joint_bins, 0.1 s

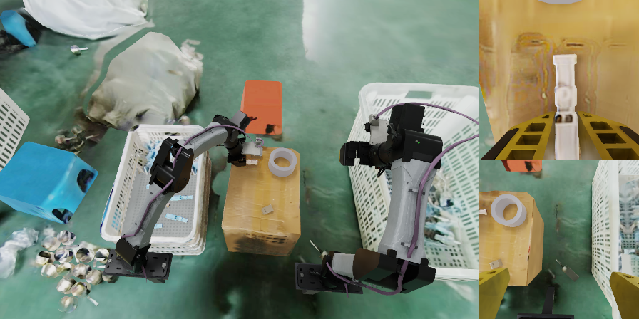R joints -12 77 97 -83 -5 -10, 275 -354 610, 46 0 -89, 0 -100 -1, 94. L joints -32 143 120 -55 17 56, 420 -11 316, 2 -35 -94, -100 0 -2, 18. Camera -152 -22 1252, 52 2 -85, 7 -100 1

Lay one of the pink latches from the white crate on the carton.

128 128 128 128 128 128 255 128 128 128 128 128 128 0
